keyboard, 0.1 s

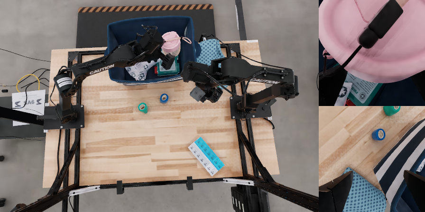R 140 769 235, -30 95 11, -77 -31 56, 72. L 32 832 420, 65 65 40, 67 -22 -71, 78. Camera 1041, 0 98 19, 100 0 0

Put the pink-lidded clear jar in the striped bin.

R> a14 f18 s4 i3 q8 l4 L> a3 f22 w11 i2 j3 x41
